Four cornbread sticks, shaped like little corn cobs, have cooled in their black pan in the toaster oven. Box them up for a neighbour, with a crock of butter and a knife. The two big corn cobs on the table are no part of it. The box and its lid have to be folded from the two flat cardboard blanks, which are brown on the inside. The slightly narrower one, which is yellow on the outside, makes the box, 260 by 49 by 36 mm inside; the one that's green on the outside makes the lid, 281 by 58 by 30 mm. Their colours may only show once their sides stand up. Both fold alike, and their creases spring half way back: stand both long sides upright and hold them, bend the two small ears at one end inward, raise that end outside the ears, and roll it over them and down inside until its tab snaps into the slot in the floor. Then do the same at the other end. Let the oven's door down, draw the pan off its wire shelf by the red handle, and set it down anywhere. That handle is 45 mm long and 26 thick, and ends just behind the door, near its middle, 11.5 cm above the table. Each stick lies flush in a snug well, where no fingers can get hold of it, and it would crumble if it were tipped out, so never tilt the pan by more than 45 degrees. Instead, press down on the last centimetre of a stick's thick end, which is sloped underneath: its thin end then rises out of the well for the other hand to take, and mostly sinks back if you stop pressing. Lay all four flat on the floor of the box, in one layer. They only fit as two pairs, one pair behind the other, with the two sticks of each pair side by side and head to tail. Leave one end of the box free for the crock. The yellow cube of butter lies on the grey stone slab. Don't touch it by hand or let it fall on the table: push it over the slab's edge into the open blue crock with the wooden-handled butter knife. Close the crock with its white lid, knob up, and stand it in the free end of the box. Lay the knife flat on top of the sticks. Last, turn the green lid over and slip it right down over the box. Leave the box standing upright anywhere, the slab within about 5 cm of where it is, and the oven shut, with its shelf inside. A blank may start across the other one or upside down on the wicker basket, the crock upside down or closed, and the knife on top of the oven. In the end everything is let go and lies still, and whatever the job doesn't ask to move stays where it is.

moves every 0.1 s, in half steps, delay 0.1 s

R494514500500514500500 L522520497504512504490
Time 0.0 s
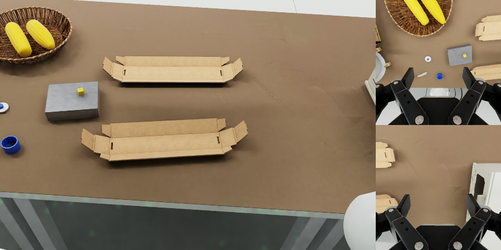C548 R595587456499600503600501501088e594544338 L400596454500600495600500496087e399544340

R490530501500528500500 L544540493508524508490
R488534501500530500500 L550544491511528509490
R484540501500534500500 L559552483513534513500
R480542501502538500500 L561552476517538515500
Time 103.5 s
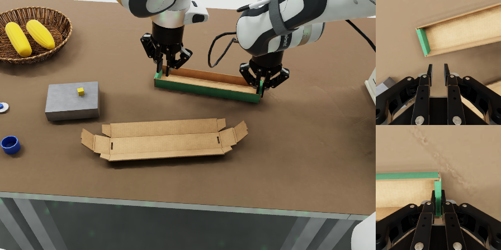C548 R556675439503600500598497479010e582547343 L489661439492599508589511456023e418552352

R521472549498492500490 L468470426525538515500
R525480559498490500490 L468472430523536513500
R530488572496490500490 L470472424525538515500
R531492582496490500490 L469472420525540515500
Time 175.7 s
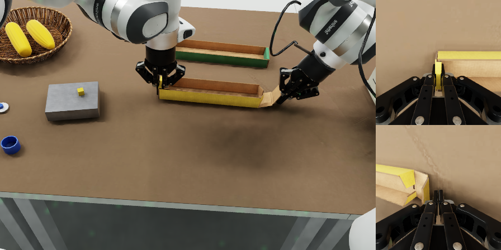C548 R567675432454589502588546492011e590544338 L487678439499600501600501492009e423556356

R470472508504504504516 L500506496
R478466505504504508521 L500506496
R484462503503504510509 L500506496
R476468503502502508508 L500506496
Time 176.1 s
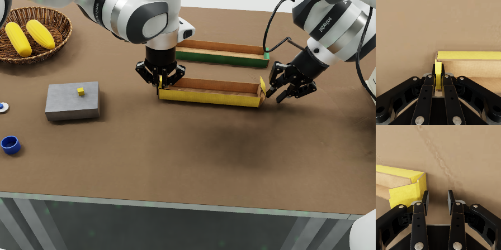C548 R564673433453588503588547492038e589544337 L487678439499600501600501492009e423556356

R468476500502502508500 L500506496
R466490500500502506500 L500506496
R466502498500502506500 L500506496
R474504499 L500506496
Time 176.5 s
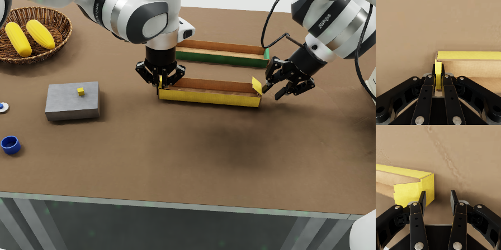C548 R561671434452588504587548492042e589543336 L487678439499600501600501492009e423556356

R480504499 L500506496
R476506499 L500506496
R474508501 L500506496
R476508501 L500506496
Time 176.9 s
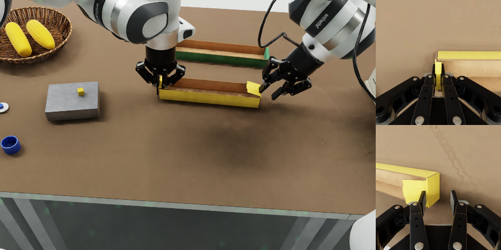C548 R559671434451587504587549492042e589543336 L487678439499600501600501492009e423556356

R476508503500502502486 L500506496
R476510505500502500486 L500506496
R478510505500504500487 L500506496
R480512507 L500506496
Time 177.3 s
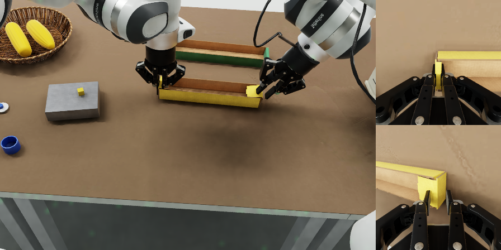C548 R555671433451587504587550492028e589543336 L487678439499600501600501492009e423556356

R480512507502504498500 L500506496
R482510509 L500506496
R486510509 L500506496
R492508506 L500506496
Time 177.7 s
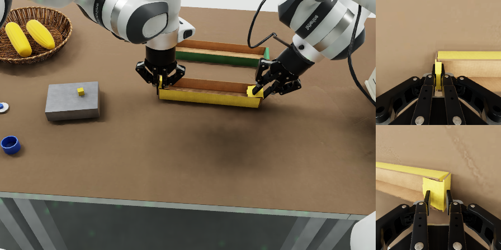C548 R553671434451587504587549492028e588544336 L487678439499600501600501492009e423556356

R494508506 L500506496
R494508506 L500506496
R494508506 L500506496
R494508506 L500506496
R494508506 L500506496
R494506504 L500506496
R496504504 L500506496
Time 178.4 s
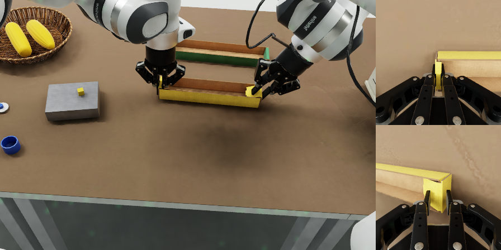C548 R553672434452587505587549492028e588544337 L487678439499600501600501492009e423556356

R496502502 L500506496
L500506496
L500506496
L500506496
L500506496
L500506496
R498504502499500484494 L500506496
R500508500496498470494 L500506496
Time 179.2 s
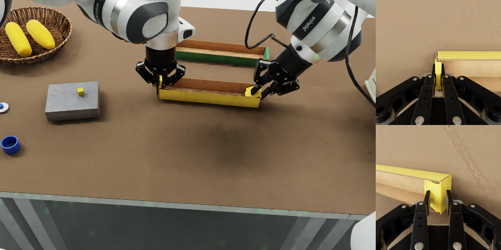C548 R553672434452588505587548491028e587544337 L487678439499600501600501492009e423556356

R500510500496498458494 L500506496
R496510498495498452500 L500506496
R496516498495498450500 L500506496
R498522498495500450500 L500506496
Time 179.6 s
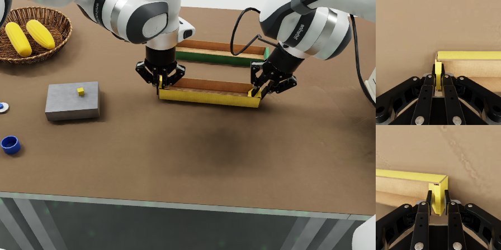C548 R553673435470595503595530491022e585544337 L487678439499600501600501492009e423556356

R498528498493500454500 L500506496
R498530498494500460500 L500506496
R498532498494500464500 L500506496
R498524498493500474500 L500506496
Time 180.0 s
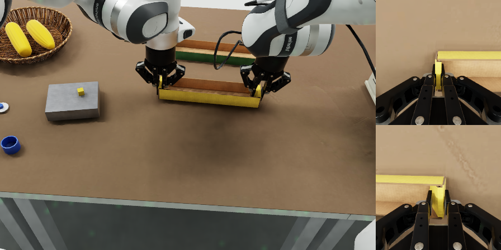C548 R553676435491600503599509491022e583545338 L487678439499600501600501492009e423556356

R498518496493500484500 L500506496
R500512496495500490500 L500506496
R500508496496500494500 L502506496
R504506496496500494489 L502506496
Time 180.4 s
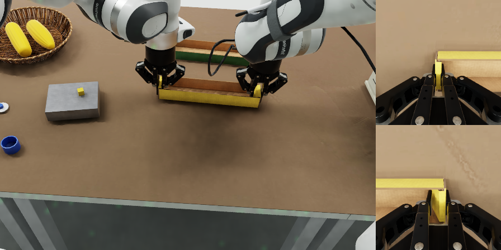C548 R553678435498600501599502490022e581546340 L486678439499600501600501492009e423556356

R506504496496500494489 L502506496
R510502495496500494478 L502506496
R506502494498498496488 L502506496
R504502494498498496489 L502506496
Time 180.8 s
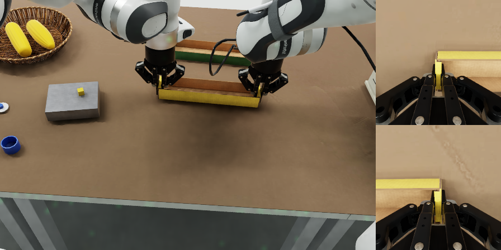C548 R554678435498600501599502490010e581546340 L486678439499600501600501492009e423556356

R504502494498498496490 L502506496
R504502494498498496490 L502506496
R504502494498498496490 L502506496
R504502494 L502506496
R504502494 L502506496
R504502494 L502506496
R504502494 L502506496
R504502494 L502506496
R504502494 L502506496
R504502494 L502506496
R504502494 L502506496
R504502494 L502506496
R504502494 L502506496
R504502494 L502506496
R504502494498498496514 L502502496500502500514
R504500494498498496512 L502500496500502500513
R504500494498498496512 L502500496500502500513
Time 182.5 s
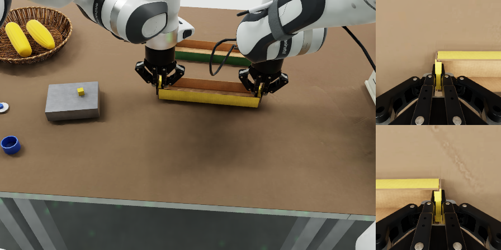C548 R554678435498600501599502490014e581546340 L486678439499600501600501492013e423556356

R500500500500500500500 L500500500
R500500500
hold
hold
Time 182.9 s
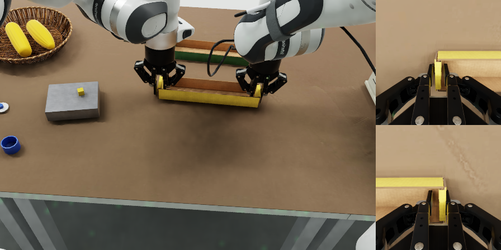C548 R553678435498600501600502490022e581546340 L486678439499600501600501492022e423556356

R506488500 L500488500
R508474500 L500474500
R510448499 L500450500
R512424497 L498424500
R523386489498506498500 L488384505500492500500
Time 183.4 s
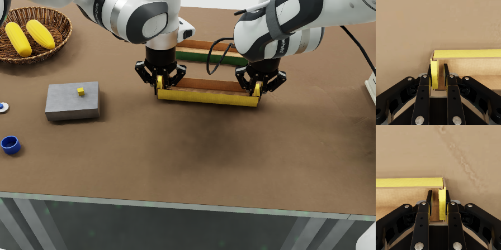C548 R552676436498600502599502490022e581545339 L487677439499600501600501491022e422555355

R535356482498510498500 L480348509500486500500
R563364474498526498500 L463356514502472500500
R590386467498538496500 L447380515502460502500
R612416460496548494491 L431414516500450502507
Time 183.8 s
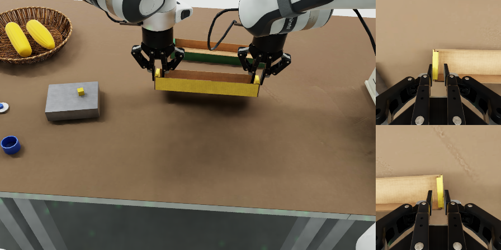C548 R552660436496600502598504483022e585543332 L485664440500600500600500497022e419552351

R622438455496554494491 L423440516500444502507
R621448449496554494491 L417452517500440502507
R619450447496556494500 L415454513500440504500
R617448443496556494500 L414450509500440504500
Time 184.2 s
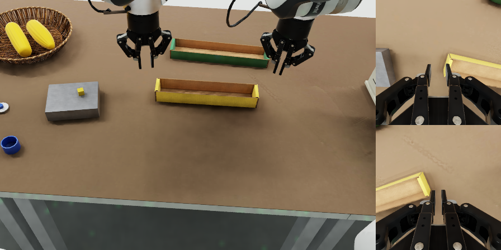C548 R565651434496600502590504457012e590540325 L476658444501600500598499522029e416550348

R615446443496556494500 L416446507500440504500
R615446441496556494494 L418442507500440502500
R615448441496556494494 L418442507500440502500
R615450441496556494494 L416444507500440502500
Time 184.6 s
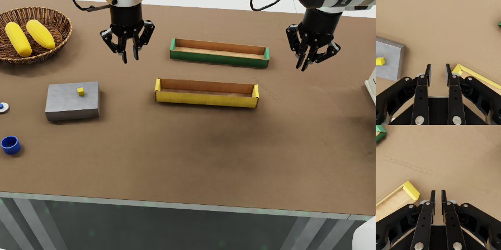C548 R577644431497600502575504434009e595539317 L465655446500600500588500547029e413548346

R613450441496556494500 L416444507500438502500
R613450441496556494500 L418446507500438502506
R611452440496556494500 L418446505500440502506
R611452440496556496494 L418446505500440502506
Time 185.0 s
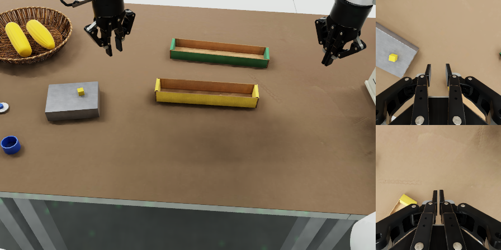C548 R590637427498600502553503415006e598539311 L455651449500600500571500570032e410547345

R609452440494556496494 L418446505500440502500
R611454440494556496494 L420446505500440502500
R613452441494556494500 L420446505500440500500
R587464451494540494500 L442452499500454500500
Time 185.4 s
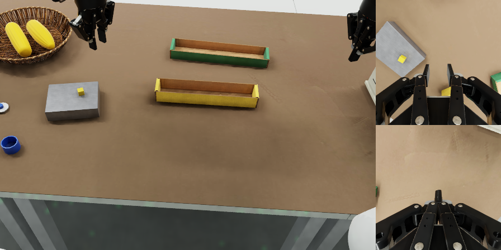C548 R603631423498600502527503404000e599539305 L444648452500600500550500587035e408546343

R590470455494534494500 L448454499500460502500
R598476458494530494500 L452454497500462502500
R608480460494530494500 L452454499500460502500
R590484461494522494500 L458458496500468502500
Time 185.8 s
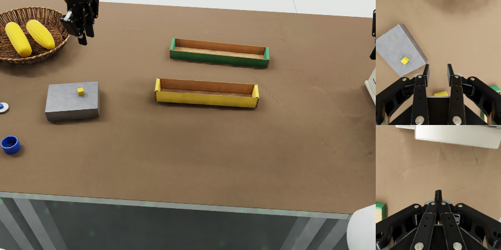C548 R613628421498600503510503401000e600540302 L438646453500600500533500594035e407546343

R582490465494514496500 L462458496500472502500
R572496468494508496500 L466458496500476502500
R570500470494504494500 L468460496500476502500
R569502472492502494500 L470460496500478500500
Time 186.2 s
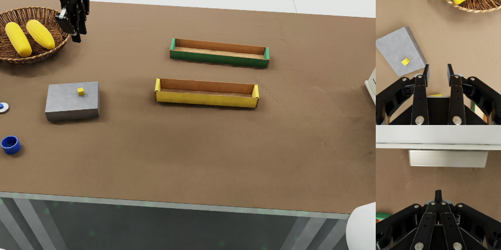C548 R622627419498600503502503400000e600540302 L433645454500600500522500597035e406546342

R565504474492500494500 L472460496500480500500
R559504479494498496500 L476460495500482500500
R555504479494498496500 L478462495500484502500
R553502479494498496500 L480462495500486502500
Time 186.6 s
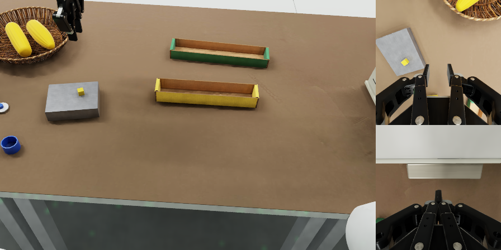C548 R627627419498600503500503400000e601540302 L431644455501600500516500599035e405545342

R551502481494498494500 L480462495500486502500
R551502481494498494500 L478462495500486502500
R547502481494498494500 L478462495500488502500
R543502482494496496500 L482462495500490502500
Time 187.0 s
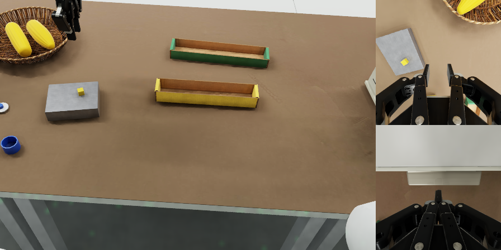C548 R629628419498600502500502400000e601540303 L430644455501600500512500599035e405545342

R537500480496496496500 L484464495500492502500
R535498480496496496500 L486464493500492502500
R533498480496498496500 L486464493500492502500
R531498480496498496500 L486464493500492502500
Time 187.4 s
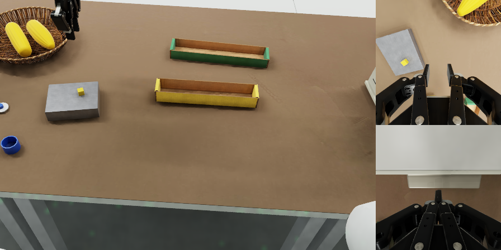C548 R630628419498600502500502400000e601540304 L430644455501600500512500599035e405545341

R531498480496498496500 L486464493500492502500
R531498480496498496500 L486464493500492502500
R531498480496498496500 L488466495
R527498480496498496500 L492472496
R517498485 L492478498
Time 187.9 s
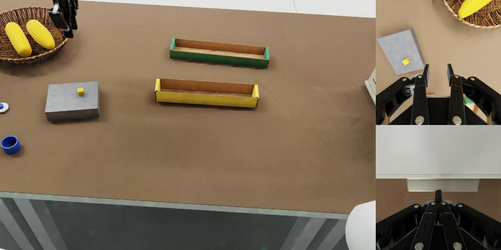C548 R633628418500600502501502400000e601540304 L429642454501600500510500600035e404545340

R507498488 L494482500
R501498490 L496488500
R499498490 L498492502
R499498490 L500494502
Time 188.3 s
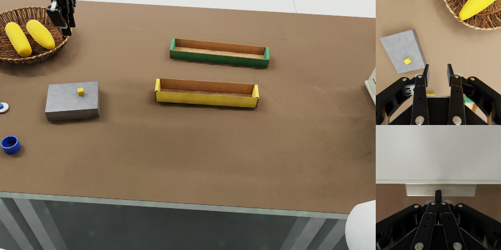C548 R635628417500600502501502400000e601540304 L428640454501600500508500600035e404545339

R499498490 L500494502
R500498492 L498494502
R500498496 L498494502
R498498498 L498494504
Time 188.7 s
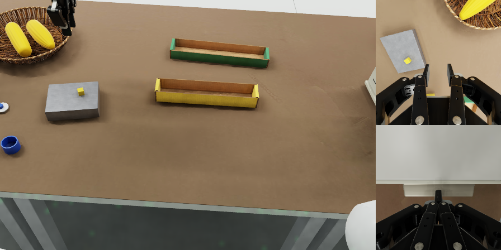C548 R635628416500600500501500400000e601540304 L428640454501600500508500600035e404545339

R498498498 L498494504
L498494504
L498496502
L496496502
L496496502
L496498502
R494500502 L498498502
R490504505 L498498502
R490504505 L498498502
R490504505 L496498502
R490522505 L496498502
R490538505 L496498502
R492544504 L498498502
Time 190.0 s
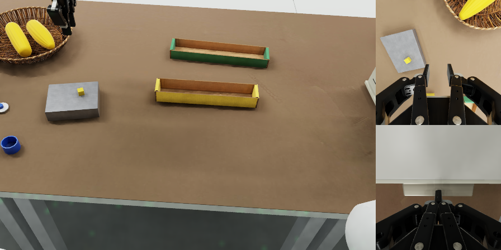C548 R634629416500600500502500400000e601540304 L428639454501600500508500600035e404545339

R494544506 L498498502
R496538508
R496532508 L496498502
R498524508 L496500502
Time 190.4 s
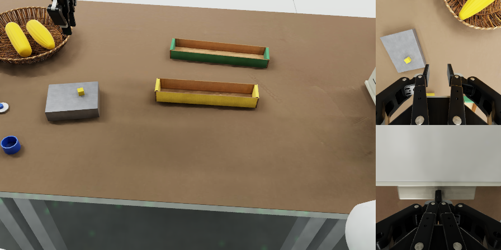C548 R634633416500600499502499400000e601539305 L428639454501600500508500600035e404545339

R498518508 L496500502
R482518507504502492500
R464522508503502482500
R440528505504502468500
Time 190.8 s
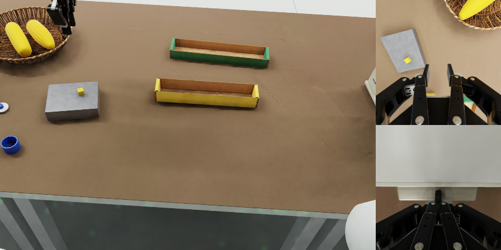C548 R633634416502600499502499400000e600539305 L428639454501600500508500600035e404545339

R418536503504502458500
R406546499505502452500
R404554496507502450500
R412562495507502450500
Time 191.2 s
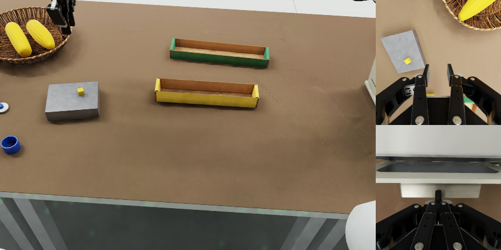C548 R623636417524597498502497400000e597539304 L428639454500600500508500600035e404545339

R420566495507502452500
R428572496507502452500
R432578502505502452500
R438586504505502452500
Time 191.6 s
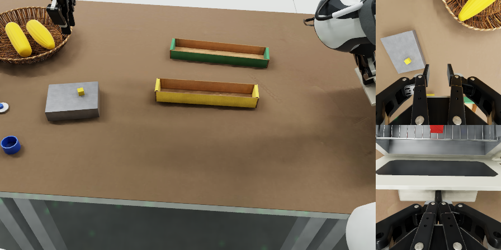C548 R611643416549587500502499400000e593539307 L428639454500600500508500600035e404545339

R444590503503502450500
R452594503501502450500
R458596502501504448500
R466596506501504450500
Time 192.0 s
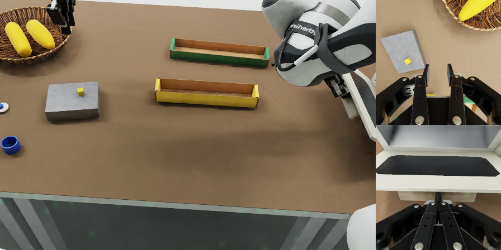C548 R602654415570572503503500400000e588540320 L428639454500600500508500600035e404545339

R473594510501506452500
R481582511500504460500
R487572511500504466500
R483550511501504476500
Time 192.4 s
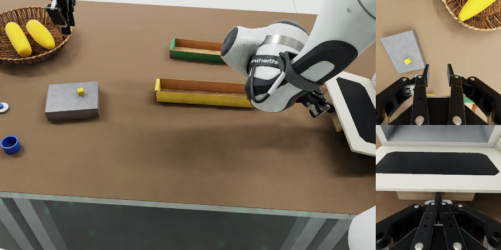C548 R598666415584554502503500400000e582545338 L428639454500600500508500600035e404545339

R475530509501504484500
R469496510501502488514
R466466508501502490508
R494426504503500490527
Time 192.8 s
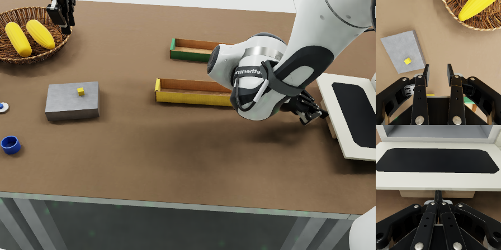C548 R595670416589546501502499400006e578549346 L428639454500600500508500600035e404545339

R524396499502502492516
R556408495500500494530
R578426494500500498517
R596448491498498500511
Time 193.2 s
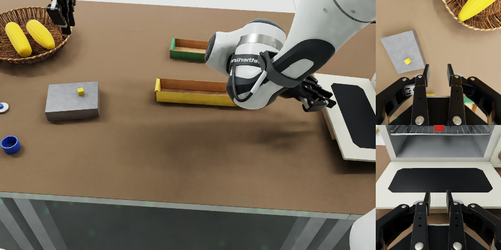C548 R598658418591541501501501400033e579547343 L428639454500600500508500600035e404545339

R605470486498498500509
R603486486498496502508
R595494487498496502508
R569500486498496504500
